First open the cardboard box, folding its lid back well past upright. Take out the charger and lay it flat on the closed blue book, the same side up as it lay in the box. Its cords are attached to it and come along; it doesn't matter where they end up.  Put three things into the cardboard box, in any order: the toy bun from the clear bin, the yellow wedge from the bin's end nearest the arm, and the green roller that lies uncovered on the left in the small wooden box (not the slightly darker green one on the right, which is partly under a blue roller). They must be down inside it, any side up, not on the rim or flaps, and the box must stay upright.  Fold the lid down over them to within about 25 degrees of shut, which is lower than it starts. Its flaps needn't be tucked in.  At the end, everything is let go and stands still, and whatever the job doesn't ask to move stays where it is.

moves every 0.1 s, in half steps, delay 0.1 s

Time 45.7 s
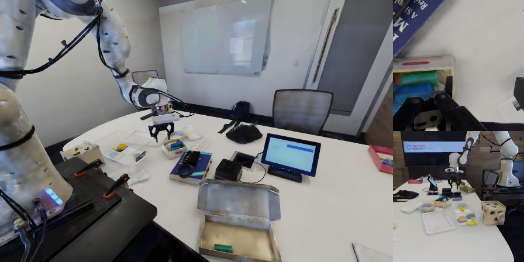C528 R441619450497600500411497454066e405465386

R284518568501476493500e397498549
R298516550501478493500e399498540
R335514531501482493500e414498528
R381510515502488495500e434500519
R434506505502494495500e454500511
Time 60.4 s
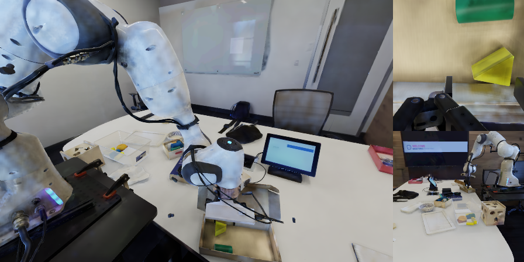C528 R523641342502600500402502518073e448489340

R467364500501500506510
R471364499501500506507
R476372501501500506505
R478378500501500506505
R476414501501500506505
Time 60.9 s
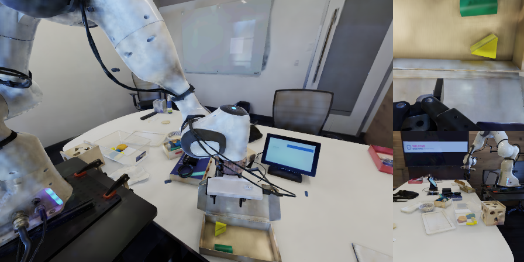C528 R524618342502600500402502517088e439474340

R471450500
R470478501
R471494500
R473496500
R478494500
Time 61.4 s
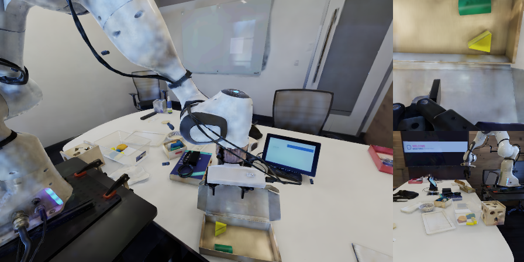C528 R522613342501600500402501517088e435469340

R482490500
R487488502
R494490501
R496494502
hold
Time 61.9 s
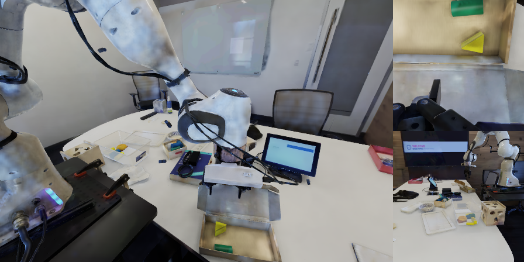C528 R520611342500600500402500517088e434468340

hold
hold
R503504501
R503502501
R504502500
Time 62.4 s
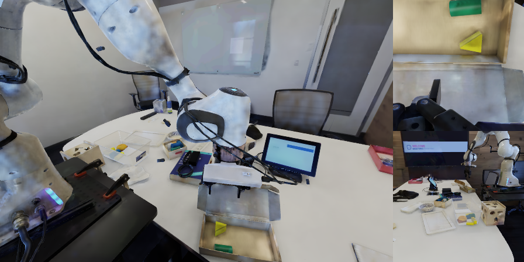C528 R520611342499600500402499518088e434467340

R504502500
R504502500
R504502500
R504502500
R503502510499496498500e503502505
R502504537499488498500e503502516
R500506578501478497500e502504532
R493508628503464496500e501504553
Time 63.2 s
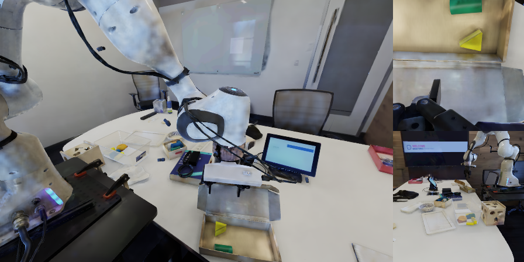C528 R520611345499600501401499513088e433467342

R481512678505452496500e497506572
R464516717505440496500e492506590
R443520747505428493500e484508605
R420522767505418493500e474508617
R393524780507412492500e463510622
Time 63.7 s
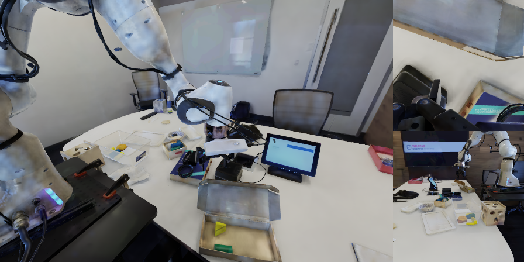C528 R511612386499600505403500474088e431467356

R419520692505436491500e471508587
R397520692505432491500e461508590
R369522698506422490500e449508593
R321524728508408489500e428510608
R359520672506430490500e441508584
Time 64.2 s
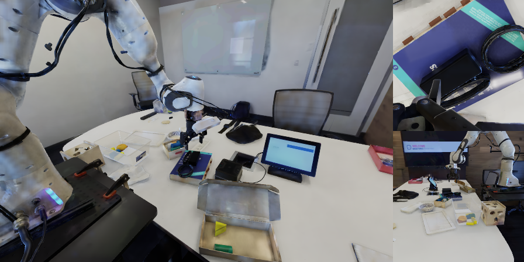C528 R487614431497600509429504430088e422468375

R328520674506426490500e428508586
R306520664506418490500e416508583
R266522668508406489500e397510585
R321518622506430490500e418508566
R301520609508430489500e407508560
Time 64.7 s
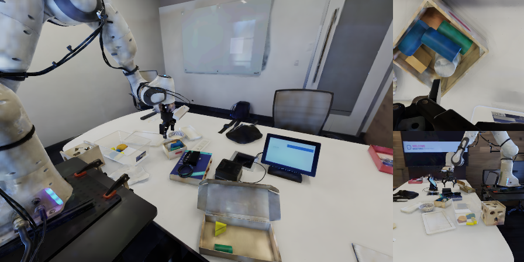C528 R445617465494599511474509404088e406469390

R293520591508424489500e401508552
R264520582510416489500e388508549
R244520572510414489500e377508544
R248520552510418489500e375508536
R273518531510424489500e385508524
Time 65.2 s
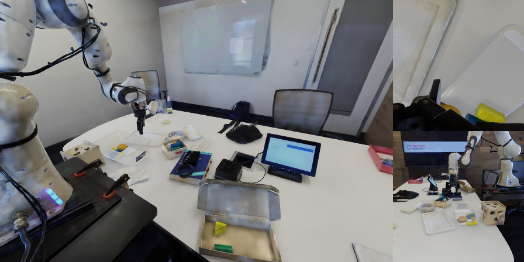C528 R397619481490599512525515404088e387469398

R314518514510434489500e400508515
R357516502509446491500e419508508
R401514497507460492500e438506505
R445512497505474493500e460506504
R485510501505486493500e477506502
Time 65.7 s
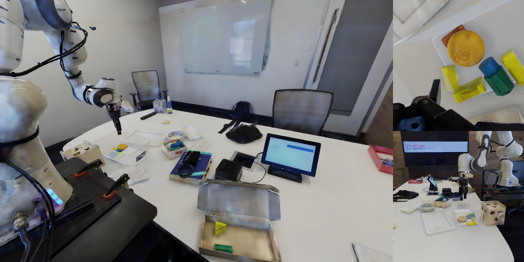C528 R364620482487598512557517419088e372470400

R508508503505494493500
R518508505504498494500
R515508504504500494500
R511508504504500494500
R508508503504500494500
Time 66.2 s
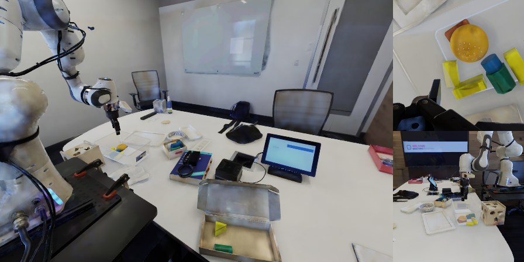C528 R364620482488598512559517421088e370470400

R505506502
R503506501
hold
hold
hold
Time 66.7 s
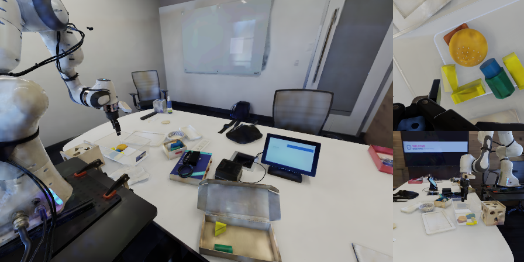C528 R365622482490599514560517422088e368471401

hold
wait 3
R495524513
R493550528
R492550528
R488572535501500502493
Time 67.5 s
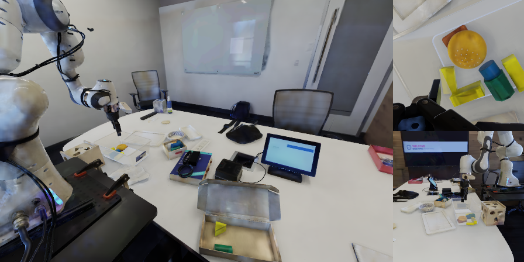C528 R365624483491599513560516421088e368474403

R486588536501500502493e517578554
R482594537502500504495e520584555
R484602536
R487606537
R489598536
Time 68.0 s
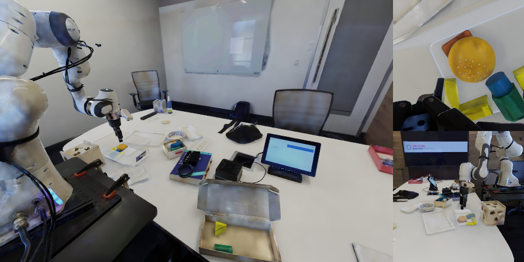C528 R363639485491599513559516421081e368485410

R488590535
R487582533
R488568530
R491556527
R492548524
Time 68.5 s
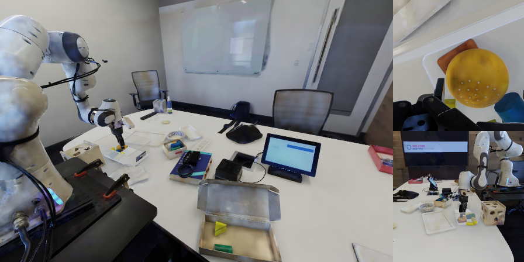C528 R362653487491599513559516421081e368496415

R492542524
R493530517
R494520510e533522509
R493512508e532514507
R495506509
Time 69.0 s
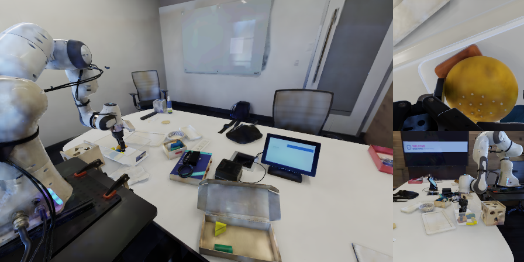C528 R362658488491599514560516421081e368501417

R497504508
R495502507
R493502508
R492502506
R496502506499500503460
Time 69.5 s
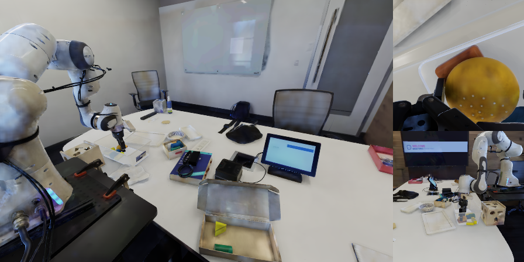C528 R361658488490599514560517421081e370502417

R500502504499500503460
R500502504498500501460
R499502503498500501460
R498502501498500501460
R497502499498500501460
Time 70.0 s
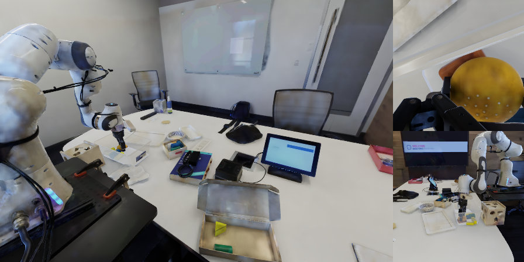C528 R361658489490598514559518421069e372500417

R499488489
R502474481
R506446475
R509418469
R514380464
R516350459
R516332455
R513366454
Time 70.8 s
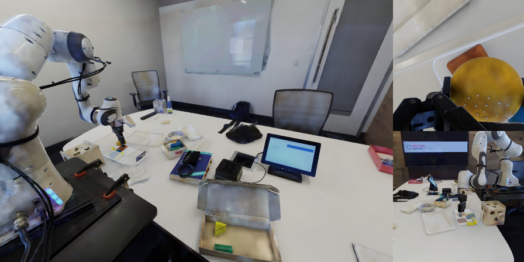C528 R363644490489598516559519422069e373491413

R515368453
R517386452
R518394454
R515420457
R512446461
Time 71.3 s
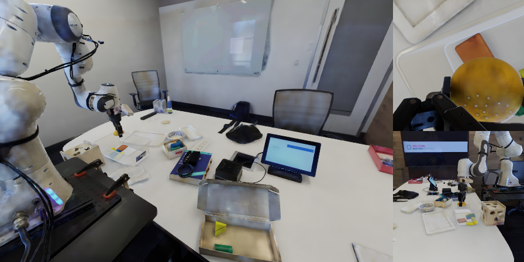C528 R364626489488598515559519422069e374477406

R509466463
R508480465
R508484470
R507482472
R507480477
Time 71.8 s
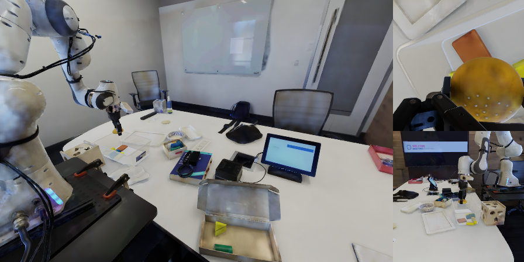C528 R365624486488598514559518421069e374473403

R503482483
R500486491
R498494496
hold
R499506503
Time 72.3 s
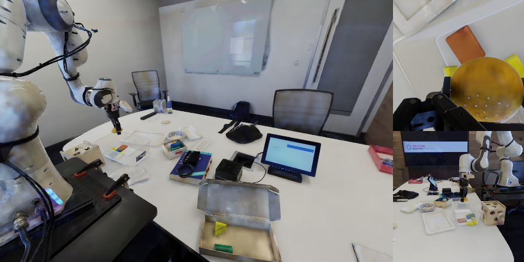C528 R365620483489599513559517421069e373471401

R500508504
R501506506
R501506506
R501506506
R501506506
R498506505
R498506505
R499506507
R499504507
R499502507
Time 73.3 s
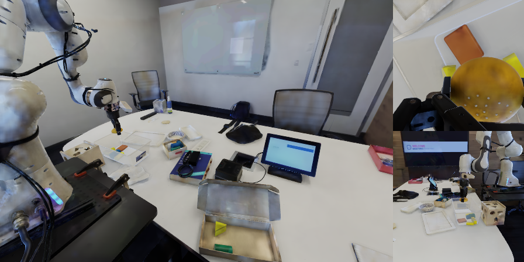C528 R365621483489599513559517421069e373471401

R499502507
R500500504
hold
hold
hold
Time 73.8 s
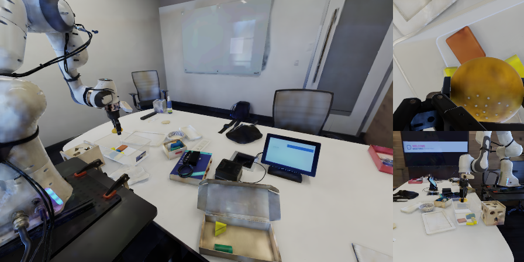C528 R365621484489599513559517421069e374471402

hold
R507500501500502500490e502500499
R534498506500510500490e513500500
R573494514498520501490e531502500
R624492518496534502490e555502500
R675490518495548504490e579504498
R721488512494560505490e599506494
R760484497492570506490e614508487
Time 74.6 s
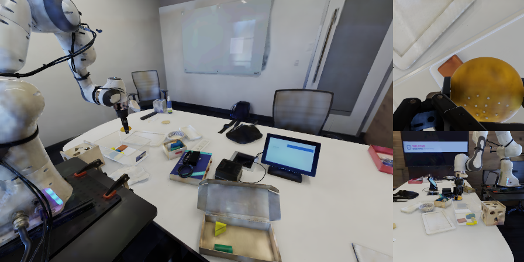C528 R387620487491598515540517410069e382472401

R790482476492578506490e626508475
R708488476494556505490e591508481
R722486453492562506490e595508472
R743484428490572507490e603510460
R794478387490588507490e621512442
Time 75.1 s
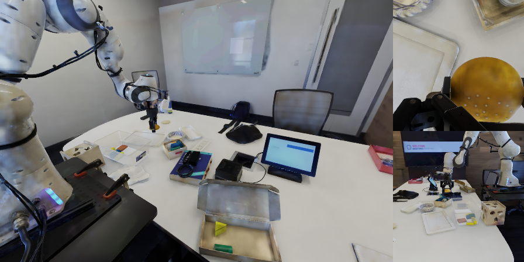C528 R436616481495599515497515401069e402473395

R730484405492566506490e595510452
R747482368492572506490e598510437
R750480333492580506490e599512424
R681486373494562505490e572510443
R705482326492570506490e579510424
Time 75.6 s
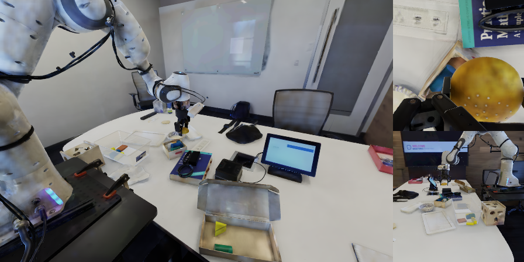C528 R487612454499599512449510415069e420474384

R713478282490580507490e580512408
R657482332492562506490e561510429
R667478284492570506490e563510410
R660476250492578506490e560510398
R614482312494560505490e543510424
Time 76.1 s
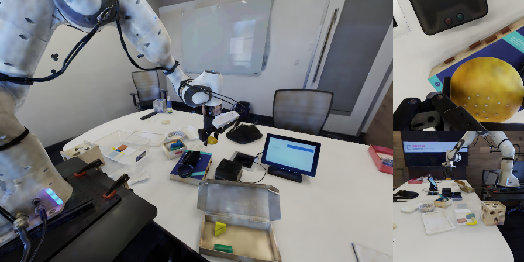C528 R521608414501600508416506446069e433475367

R614480275494564505490e542510411
R601478254492568506490e536510405
R593476222492574506490e533512393
R563482294494554505490e524510420
R546482300494552505490e518510422
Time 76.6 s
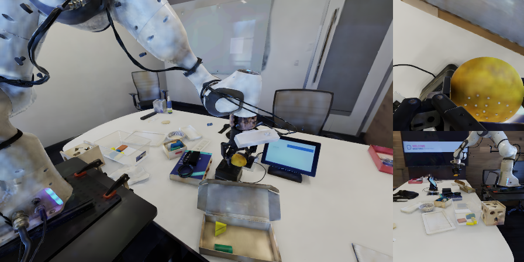C528 R541604365502600504401503486069e440476350

R530484322494550505490e514510431
R521484328494548505490e509510436
R515486346494540505490e507508441
R509490389495528504490e506508457
R504494443497516504490e505506478
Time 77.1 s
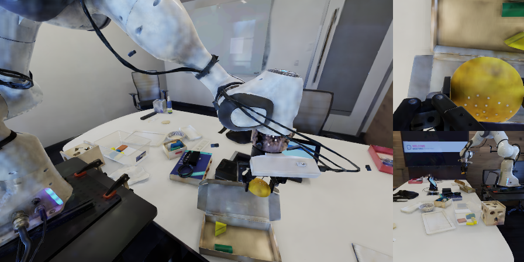C528 R546601333501600501401501514069e441477338

R502498486497508504490
R501500506
R500500509
R498500505
hold
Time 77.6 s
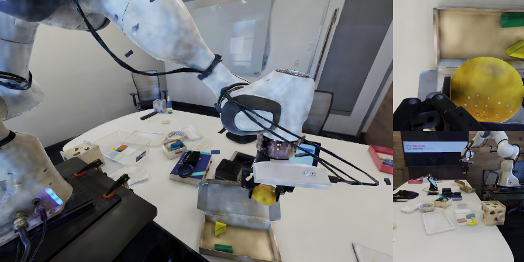C528 R546601331501600501402500517069e442477336

hold
hold
hold
hold
hold
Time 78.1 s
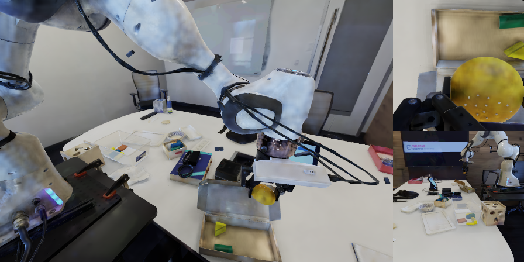C528 R546600331500600500402500518069e442478336

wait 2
R508528498500500496490
R516558497499500494490
R516558497498500492490
R518576496499500489490
R518584496498500486490
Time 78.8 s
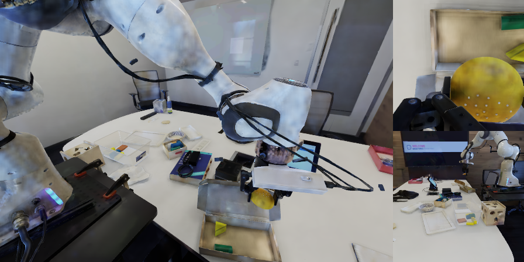C528 R546608331500600500402500518069e444481336

R515592495498500483490
R513570496498500486490
R506572495498500486490
R506574495498500486490
R506584495497500484490
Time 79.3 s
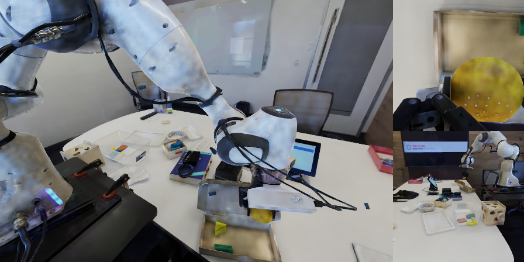C528 R548623331506600499402507517069e448489336

R504564494498500487490
R502570495498500486490
R505574493498500486490
R507582492497500484490
R505564493498500486490
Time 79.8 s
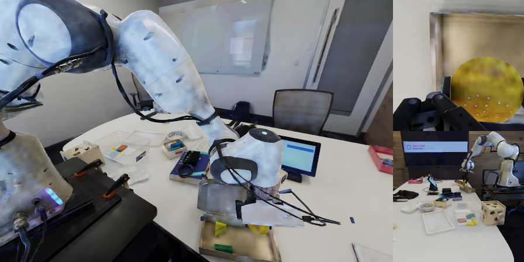C528 R547637330512599498402512517069e452497336

R507570492497500488490
R512574492497500490490
R516576492498500492490
R516574492498500492490
R516570492498500492490
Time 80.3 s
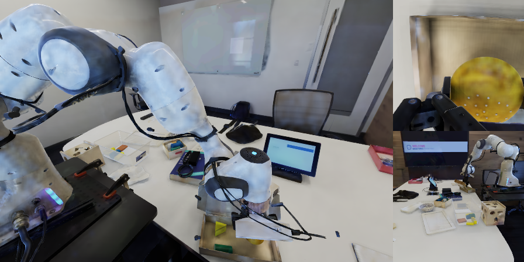C528 R546651330513599498402514517069e454506336

R516558492498500492490
R516548492498500492490
R510528493498500492516
R505514493498500492516
R500500500500500500516
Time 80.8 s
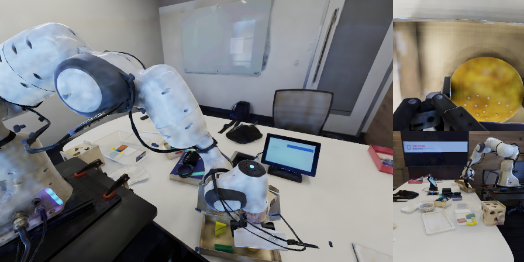C528 R546659330513599498402514517076e456514336

R500500500500500500508
hold
hold
hold
hold
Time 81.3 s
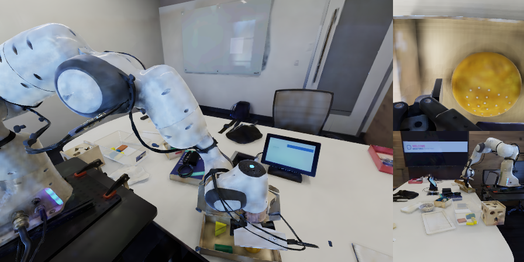C528 R546659331513599498402513517085e455512336

hold
R492472497
R483446497
R477404502500500504500
R468366507500500509500
R460336515502500517500
R459366515501500515500
R455364522502500519500
